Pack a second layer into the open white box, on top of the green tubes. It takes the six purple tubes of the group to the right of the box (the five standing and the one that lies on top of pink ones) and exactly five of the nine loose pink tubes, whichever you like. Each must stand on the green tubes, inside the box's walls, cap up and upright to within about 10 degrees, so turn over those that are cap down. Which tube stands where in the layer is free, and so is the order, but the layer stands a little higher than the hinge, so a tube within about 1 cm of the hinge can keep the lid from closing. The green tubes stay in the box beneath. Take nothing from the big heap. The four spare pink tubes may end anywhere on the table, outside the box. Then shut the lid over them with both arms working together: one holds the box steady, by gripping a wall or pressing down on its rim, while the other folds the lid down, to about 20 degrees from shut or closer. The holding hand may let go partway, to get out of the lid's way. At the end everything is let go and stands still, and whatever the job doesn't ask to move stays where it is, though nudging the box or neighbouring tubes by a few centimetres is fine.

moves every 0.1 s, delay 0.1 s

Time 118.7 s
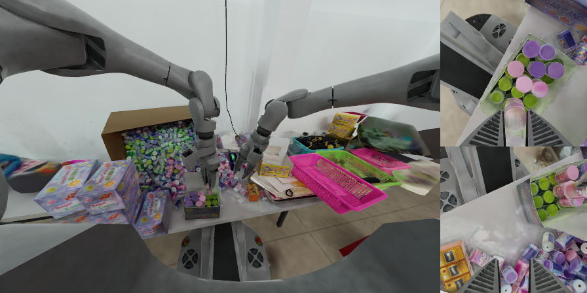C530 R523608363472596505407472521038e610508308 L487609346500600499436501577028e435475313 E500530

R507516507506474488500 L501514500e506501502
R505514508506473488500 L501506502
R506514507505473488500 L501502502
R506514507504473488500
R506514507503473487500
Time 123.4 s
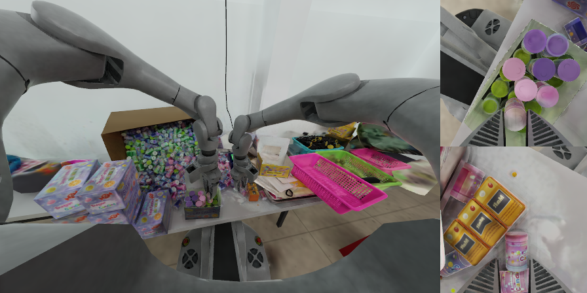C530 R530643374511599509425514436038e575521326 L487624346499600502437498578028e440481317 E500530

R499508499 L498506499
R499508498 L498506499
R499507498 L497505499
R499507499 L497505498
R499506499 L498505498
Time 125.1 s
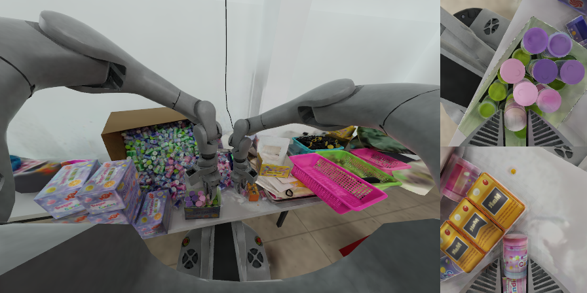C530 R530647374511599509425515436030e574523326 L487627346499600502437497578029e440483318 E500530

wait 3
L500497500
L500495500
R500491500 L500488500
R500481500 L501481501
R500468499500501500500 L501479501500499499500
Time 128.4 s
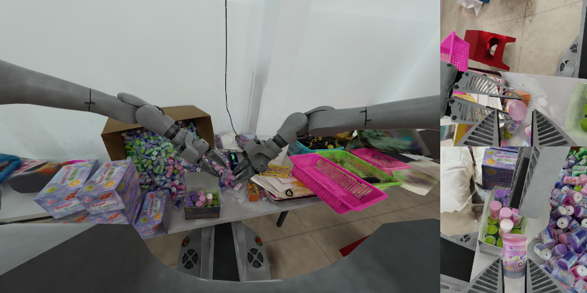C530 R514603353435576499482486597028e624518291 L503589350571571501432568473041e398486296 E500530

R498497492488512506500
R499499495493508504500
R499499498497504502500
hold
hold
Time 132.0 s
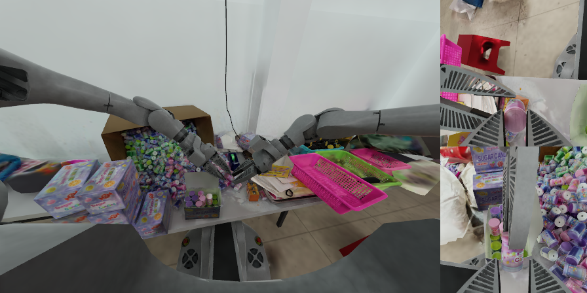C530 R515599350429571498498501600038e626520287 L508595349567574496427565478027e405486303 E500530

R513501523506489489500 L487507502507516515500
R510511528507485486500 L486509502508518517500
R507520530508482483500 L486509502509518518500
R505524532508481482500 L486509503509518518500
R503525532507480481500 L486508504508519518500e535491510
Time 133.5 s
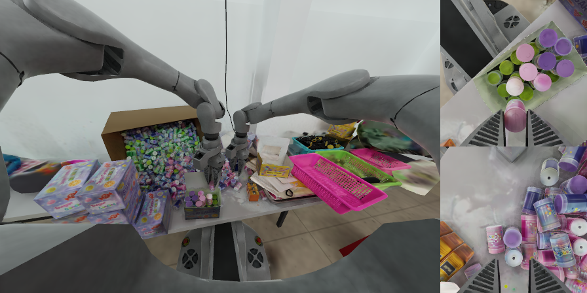C530 R525628389499600499427500568038e577519326 L491612353499600499414500552027e442478315 E500530

R498514500 L501504500
R500507499
R502504500
R503502501
R503501501
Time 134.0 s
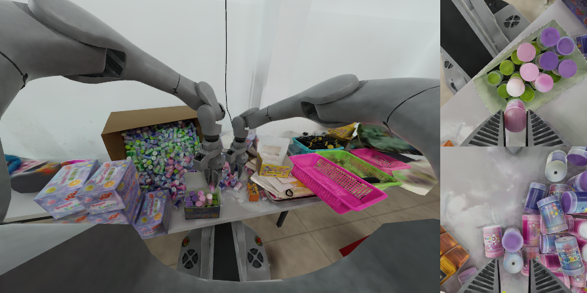C530 R524633389499600500426500567038e575521326 L491613353499600499414500552027e442479316 E500530

R503501500
R503501500
R502501500
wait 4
R501502501 L500502500
R501505502 L501504500498500500500
R501505501 L501504500
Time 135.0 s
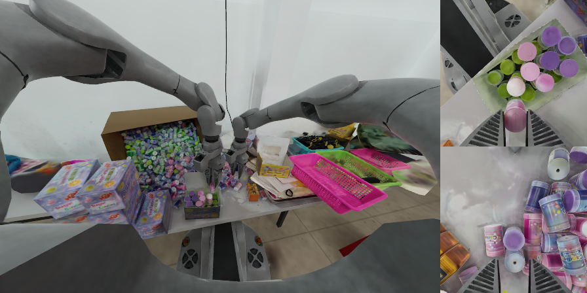C530 R525634390500600500426500567038e575521326 L491614353500600499414500551027e442479316 E500530

R500505500 L501505499
R500506501500500499500 L501505498
R500507501e492501501 L500506499
R500507500 L500506500
R496504500 L501506500
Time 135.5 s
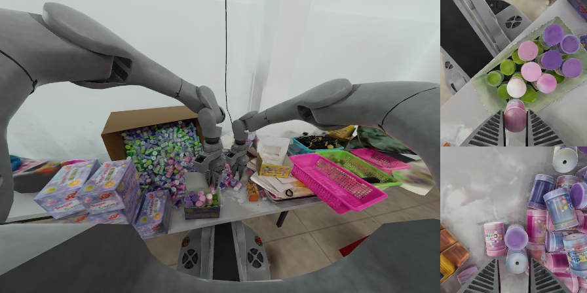C530 R526637390501600500426501567038e574523326 L491617353500600498414501551027e443481317 E500530

R497504500 L501506500
R498504498 L500504499
R498504498 L500504499
R498506499 L500505499
R499507499 L500506499
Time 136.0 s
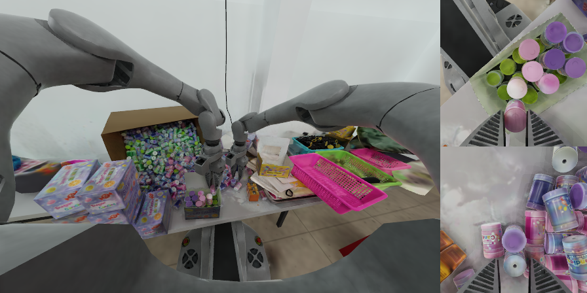C530 R525639390501600500426501567038e573523327 L491619353500600498414501551027e444483318 E500530

R499506499 L500506499
R499504499 L500507499
R499504499e495498501 L500507500
R500502500e495497501 L500507499
R500500500 L500500500
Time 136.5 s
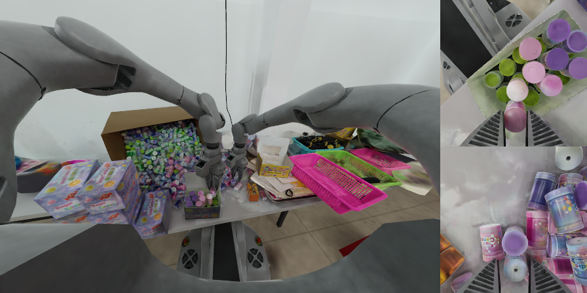C530 R525641390501600500426501567038e572524327 L491622353500600498414501551027e444485319 E500530

L500500500
R499499499
R499498499
R499499499
hold
L500502498
L500505498499501500500
L500505498
L500505498
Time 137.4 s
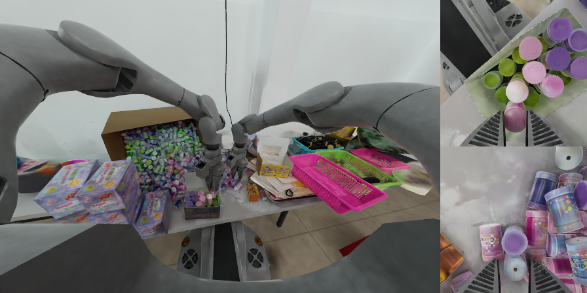C530 R525641390501600500425501567038e572524327 L491624353500600497414501551027e444486319 E500530

L501505499
L501505499
L502505499
L503505499
L503505498
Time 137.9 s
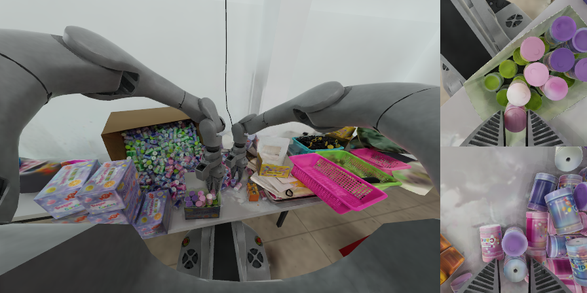C530 R525641390501600500426501567038e572524327 L492626352500600497414501552027e444487320 E500530

L502505498
L501504499
L500500500
L500500500
hold
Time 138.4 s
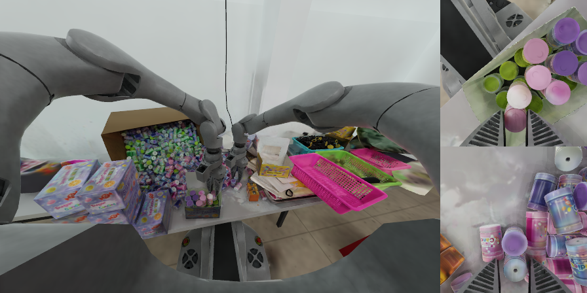C530 R525641390501600500426501567038e572524327 L492627352499600497415501552027e445488320 E500530

hold
R500500500500500500487 L500500500500500500505
R500500500500500500487 L500500500500500500505
R500500500500500500494
hold
hold
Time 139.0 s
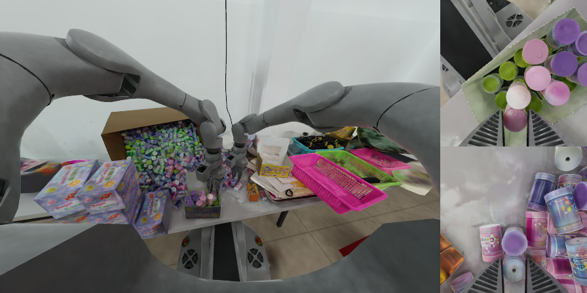C530 R525641390501600500426501567028e572523327 L492627352499600497415501552030e445487320 E500530

hold
L500497500
L500495500
R500491500 L500488500
R500483500 L500482500
R500470500 L500478501500500498500
R499461500 L500477501499499496500
R496454499499502506500 L502472500497497490500
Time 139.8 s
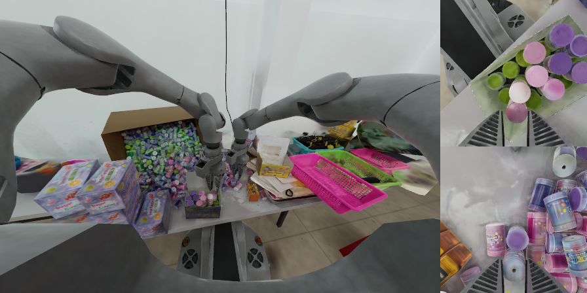C530 R526633389501600499425501566028e575518326 L492621352501600496414503552031e441484318 E500530

R495452496498504511500 L504468500496495485500
R495453490495506516500 L503465501495493479507
R493454485494507521500 L504464500493492475507
R494457483493508524500 L503463500492491474509
R493457483492509525500 L502464500492490474506
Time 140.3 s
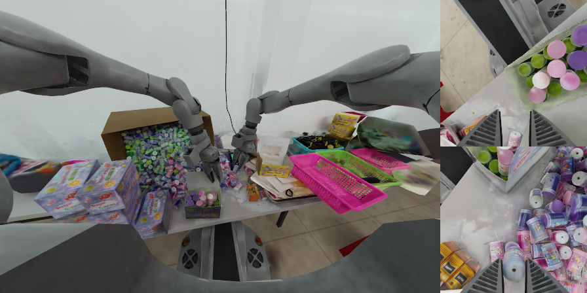C530 R522611383475596492433489573028e589510322 L497604351535593490417536542037e420484312 E500530

R493458482492509525500 L501463501492490473505
R493459482492509525500 L500463501492491473500
R494459481492509525500 L499463502491491474500
R494460480492508525500 L498462502491491474500
R494460480492508525500 L497461503491491474500
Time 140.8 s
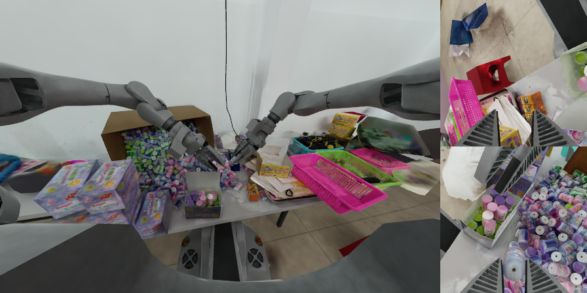C530 R517589374435574485453476585028e608514310 L500582352576564488440576524042e400495303 E500530

R494461480492509525500 L496461503491490473500
R494461479491509525500 L494461504491491473500
R493460480491509525500 L493461505492491474500
R493461481492509525500 L493465505492492477500
R493461480492509525500 L493468505493492479500
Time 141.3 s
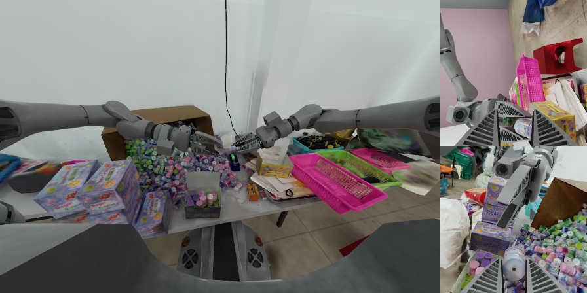C530 R513568364408536489478475594028e621522296 L499560354598521495480598507042e390506296 E500530

R495466482492508523500 L495477504495494485500
R496470484493507520500 L496485503497496490500
R497480488495505514500 L498492502498498495500
R498487491497503509500 L499498501
R499495496498501504500
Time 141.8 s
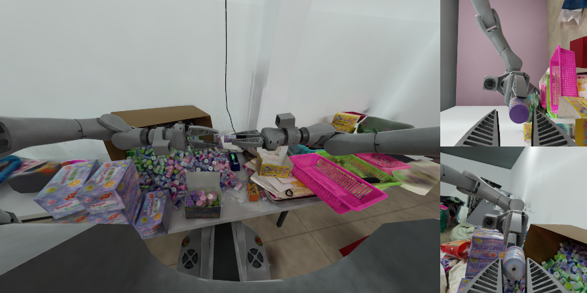C530 R511552356400503498497481598028e627528284 L497551355600500502500600500042e387511292 E500530

hold
hold
hold
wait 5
L506500500
L513500500500501501500
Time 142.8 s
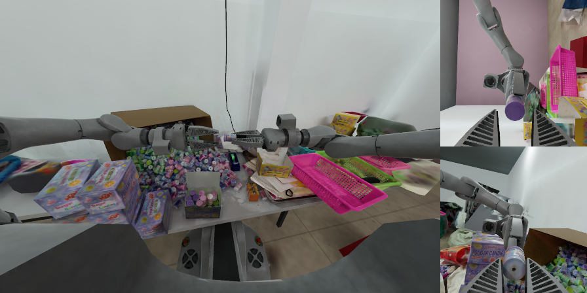C530 R511552356400501498498483598028e628529283 L497551355600500502500600499042e387511293 E500530

L518500500
L520498500501502500500
L516499499
L512499500
L506500500500500500483
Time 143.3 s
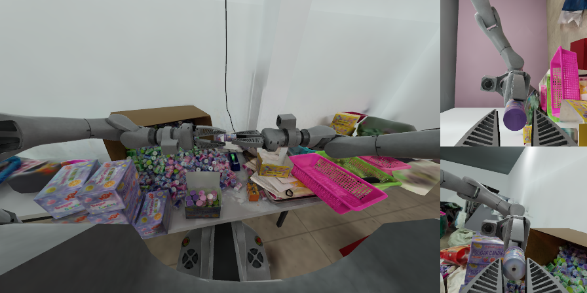C530 R511552356400501498498483598028e628529283 L504551355600501500499600499042e389510295 E500530

L503500500501500500483
L501499500501500500491
hold
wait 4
R499500500500500500510
R499500500500500500510
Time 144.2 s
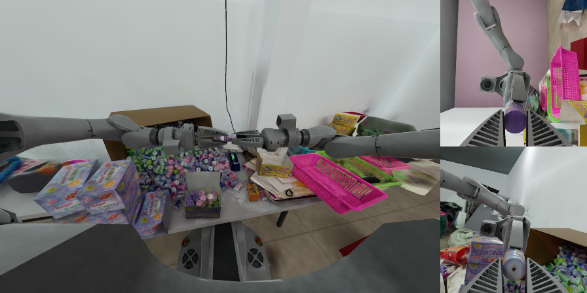C530 R511552356400501498498483598030e628529282 L506551355600501500499600499028e389510295 E500530

R500500500500500500507
hold
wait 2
R506503501500501498500 L495502500500500502500
R511506503499502497500 L489503499
R513515506497504491500e504488490 L487513497499500509500
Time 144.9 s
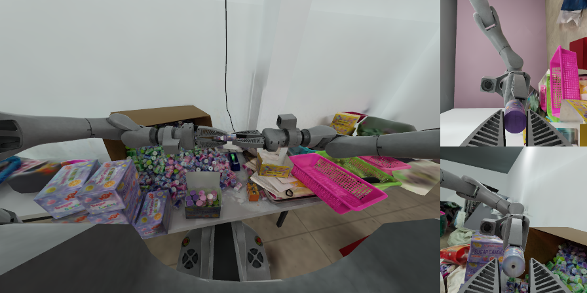C530 R512552356400502499499484599037e628529282 L505551355600502500498600500028e389510295 E500530

R512524508495505486500e505485488 L488520495499500514500
R508524516494508481500 L491526492500500520500
R505533518492510477500 L494532489500500525500
R504536517491510475500 L495532489501500528500
R503536517491510475500 L495531491502500528500
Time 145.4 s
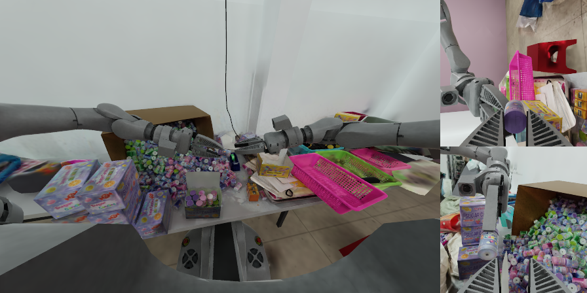C530 R516568362406533509509496600037e630522278 L500566351594535500465594497028e387503290 E500530

R503538517491509475500 L494531491502500529500
R503540516491509475500 L493531490501500529500
R501539515491509475500 L492530489501500529500
R501539514491509475500 L491531489501500529500
R502540514490508474500 L490530488501500529500
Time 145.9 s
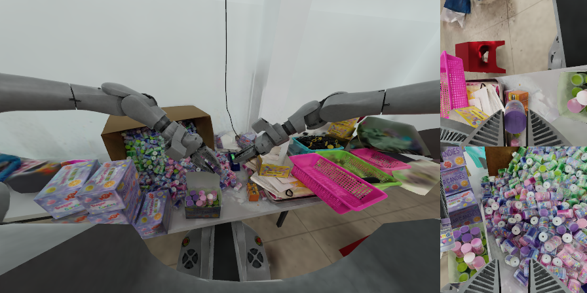C530 R517588371431571516527505596037e623509291 L496584346564577500423564497028e391490290 E500530

R503542515490508474500 L489530488500500529500
R503544515490509474500 L488529487500501530500
R503545514490509474500 L487529487500501530500
R502544514490508474500 L488531488500501526500
R501543513490508475500e413523543 L489532489500501522500
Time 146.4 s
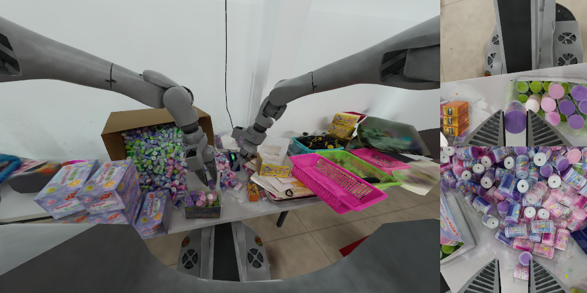C530 R519608379470595510546505588037e596499316 L490599341519598501402519496028e409477301 E500530

R499543511492507480500e421535530 L492532490499500515500
R498546505492506484500 L495532492499500509500
R499541502495503490500 L497525495499500505500
R497535501498501495500 L499518497
R501525501 L499510499
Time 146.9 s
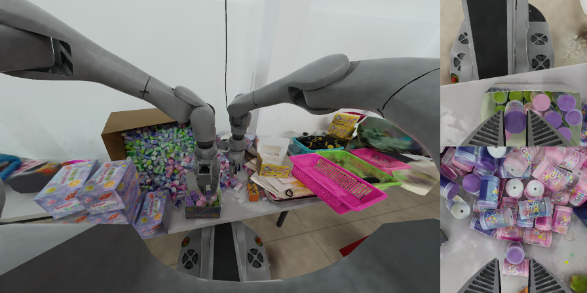C530 R519628383498600500556501583037e564513327 L487612338500600500400500496028e424476310 E500530

R501517501 L498505499
R501508502 L499503499
R501503503 L499502499e504497500
R501500504 L499502499e504496499
R501500504
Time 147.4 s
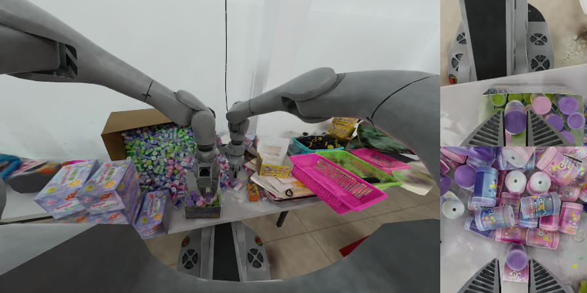C530 R519634382499600499557501582037e561517328 L487614338500600500400500496028e425477311 E500530

R501500504
R501500503
hold
hold
hold
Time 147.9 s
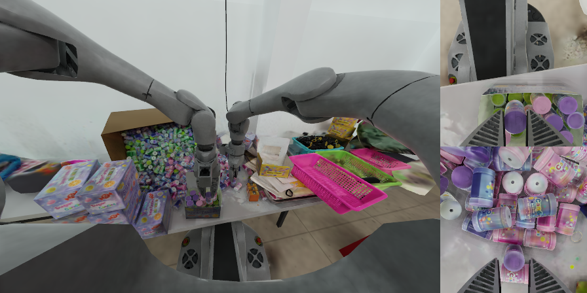C530 R519634383499600500556500583037e561518328 L487614338499600500400499496028e426476311 E500530

hold
R499502500 L501502500500501500500
R499504500 L502504500500502500500
R500504499 L502504500
R501504500 L501506500
R500505500 L501507500501501501500
R500506500 L500508500
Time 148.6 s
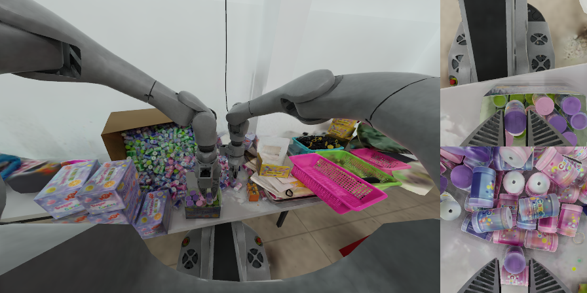C530 R519635383499600500556501583037e561518328 L488615338499600500400499498028e427477311 E500530

R500506500e495499500 L500508500
R500506500e495498500 L500508500
R496503501 L500507500
R497501501 L500505501
R498503500 L499505501
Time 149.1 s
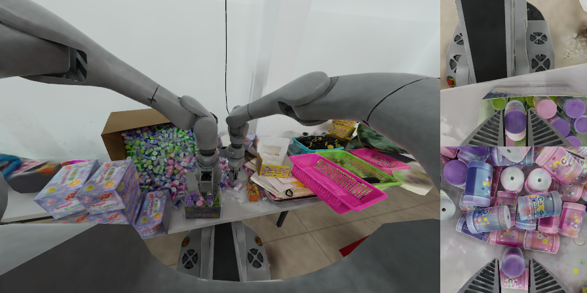C530 R520638384500600500556500583037e560519327 L488618337499600500400499498028e428478313 E500530

R498505498 L499507501
R498506498 L500508501
R499503499 L500505501
R499502499 L500505501
R499502500 L500507501
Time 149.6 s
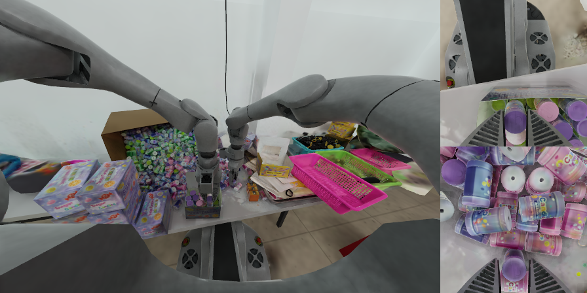C530 R519640383499600500556500583037e560520327 L488620337499600500400499498028e429479313 E500530

R500503500 L499508501
R500502499 L499505501
L500505501
L500507502
Re496496500 L500508501
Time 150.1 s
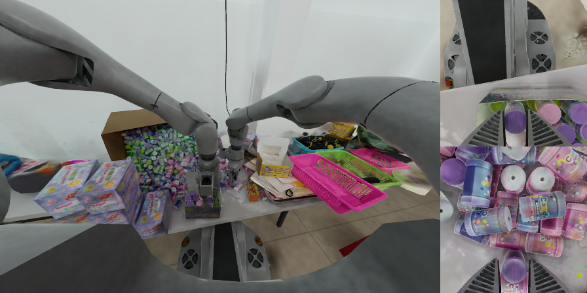C530 R519640383499600500556500583037e560521327 L488623337499600500400499498028e429481314 E500530

Re496496500 L500505501
R495497501 L499505501
R497499499 L498506501
L499506500
L498506499
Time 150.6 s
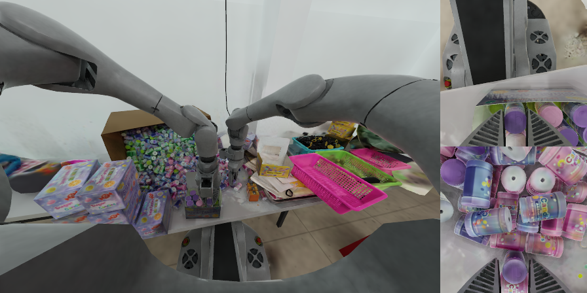C530 R519641383499600500556500583037e559520327 L488625337499600500400499498028e429482315 E500530

L496506498
L497504499
L499503500
L499504500
L499504500
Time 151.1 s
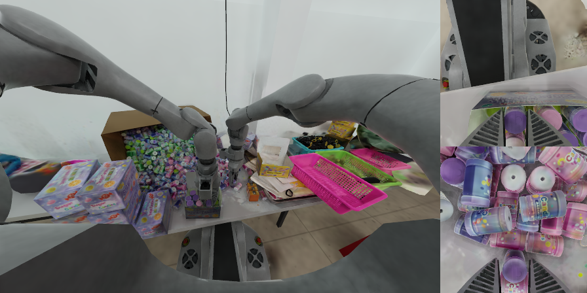C530 R519641383499600500556500583037e559520327 L487627337499600500400499498028e429483315 E500530

L499503500
L499502500
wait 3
L500500500
hold
L500499500
hold
R500500500500500500488 L500499500500500500505
R500500500500500500488 L500499500500500500505
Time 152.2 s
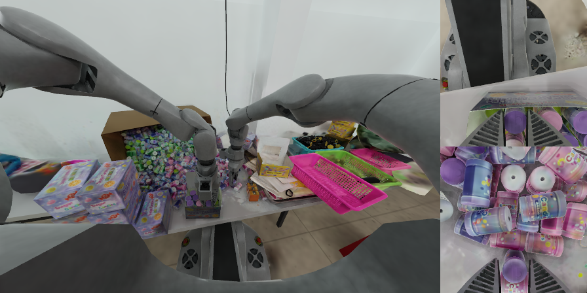C530 R519641383499600500556500583034e559520327 L487627337499600501400499498028e429483315 E500530

R500500500500500500494
hold
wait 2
R500500500500500500507 L500497500
L500495500
R500491500 L500488500
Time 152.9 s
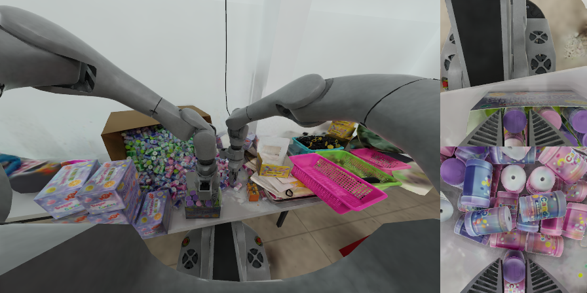C530 R519641383499600500556500583028e559519327 L486627337499600501400499498031e429482315 E500530

R500481500 L500482499
R500468498 L497481501
R499459495500499500500 L494482502500498500500
R497456485500495500500 L484480504500494500506
R494458475500492500500 L475477506500492500506
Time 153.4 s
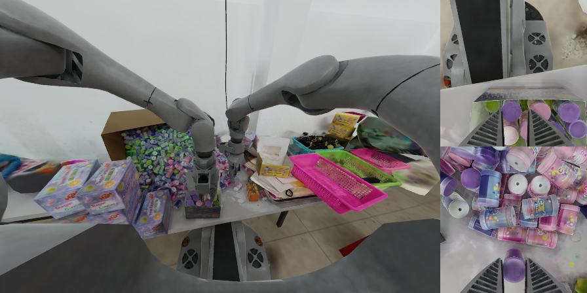C530 R518628381499600500554501584028e562510327 L484619337499600500400499496032e425478311 E500530

R490464460500488500500 L462477509500488499508
R488470450501484500500 L454477512500485499506
R483475446501482500500 L451476513500483499506
R480477447501483500500 L451476513500483499500
R471485453500484500500 L456478513501485499500
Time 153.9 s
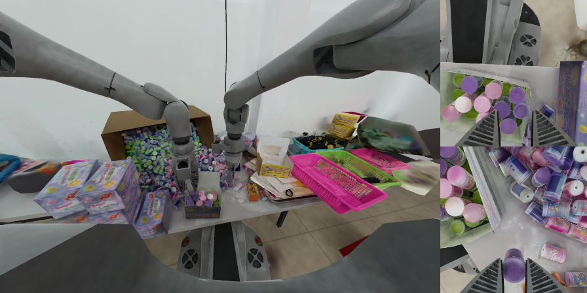C530 R512614358499600500532501595028e568491323 L463608341498600499404498473042e410474300 E500530

R465492459500484500500 L462481512501487498500
R464502470500487500500 L474486508501491498500e491490482
R466508479500490500500 L483490506500493499500e501487488
R477509488500494500500 L493491507
R487508493 L498497504
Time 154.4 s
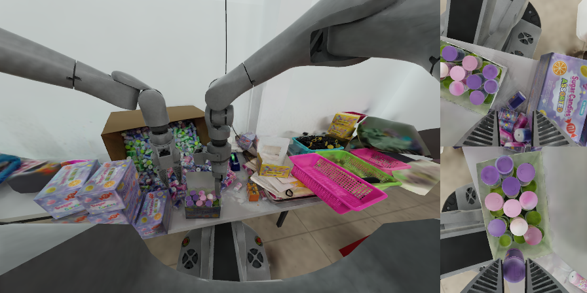C530 R497613342500600500511501599028e560487321 L449602344500600499410500456042e402472290 E500530

R494505497
R496502499 Le506494500
R497500500 Le505494500
R497500500
R497500499
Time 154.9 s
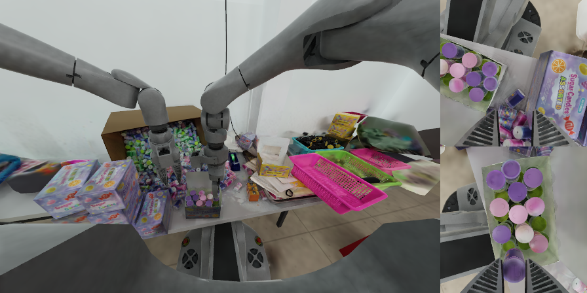C530 R495614341500600500510500600028e558488322 L448601345500600499410499456042e403470290 E500530

R498500499
hold
hold
hold
hold
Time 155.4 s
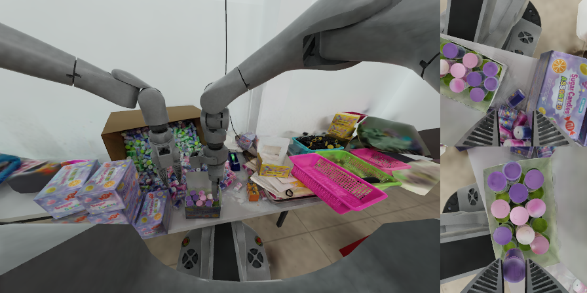C530 R495614341499600500510501600028e558488322 L448601345500600499410500456042e403470290 E500530

hold
R500502500
R500505500500499502500
R501505500
R503505502
R503507503
R503508502
R502505502
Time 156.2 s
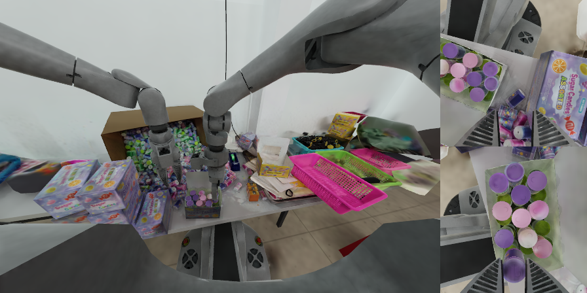C530 R494617340497600499509501600028e559490322 L448601345500600499410500456042e403470290 E500530

R502505502
R502507502
R503508503
R502505503
R502505503
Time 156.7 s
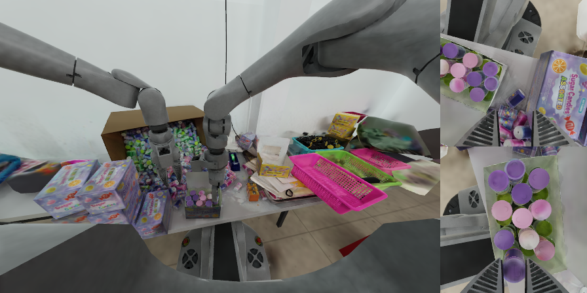C530 R494619340497600499509502600028e559491323 L448601345500600499410500456042e403470290 E500530

R502506503
R503508503
R502506503
R502505503
R502506503
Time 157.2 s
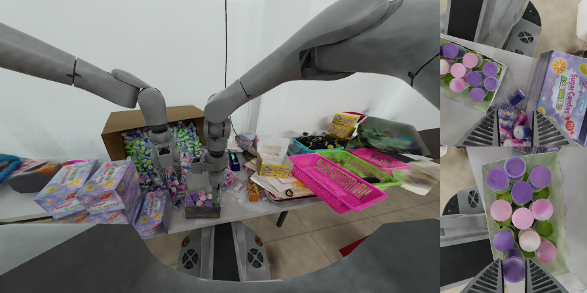C530 R494621340497600499509502600028e559493324 L448601345500600499410500456042e403470290 E500530

R503507503
R502505503
R502506503
R502507503
R503508503
